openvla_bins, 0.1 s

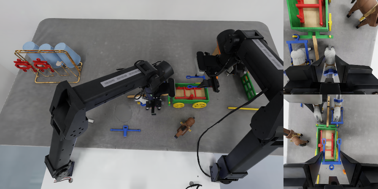R 239 -57 676, -34 41 85, 0 -90 43, 51. L 60 32 712, 21 43 88, -2 90 -43, 30. Camera 717, -2 -43 -90

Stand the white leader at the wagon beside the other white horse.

128 128 128 128 128 128 115 128 128 128 128 128 128 119
